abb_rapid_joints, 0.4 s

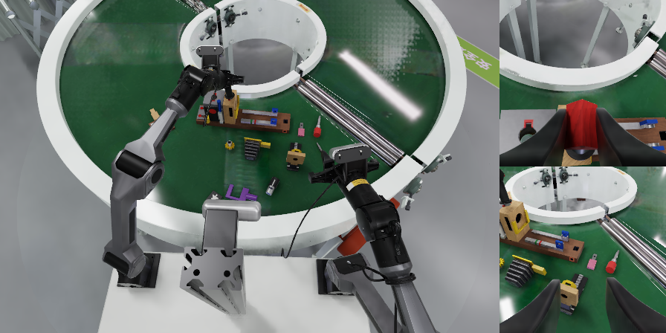R joints 17 40 -42 -3 33 1, 240 -233 280, 88 21 -42, 25 -97 4, 36. L joints -26 122 -122 8 49 -25, 538 61 220, 70 -23 -68, -13 -97 19, 24. Camera -145 -39 921, 47 1 -88, 4 -100 1
T_ROB_R: MoveAbsJ [16.7,39.7,-42.1,-2.8,33.3,1.4], vmax, fine, tool0;
T_ROB_R: g_MoveTo 35.6;
T_ROB_L: MoveAbsJ [-25.9,121.6,-121.7,7.8,48.8,-25.3], vmax, fine, tool0;
T_ROB_L: g_MoveTo 23.6;

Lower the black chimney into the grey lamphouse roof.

T_ROB_R: MoveAbsJ [16.7,41.6,-42.0,-1.8,27.7,1.5], vmax, fine, tool0;
T_ROB_R: g_MoveTo 36.6;
T_ROB_L: MoveAbsJ [-25.9,117.6,-112.1,23.6,40.0,-33.9], vmax, fine, tool0;
T_ROB_L: g_MoveTo 0.0;
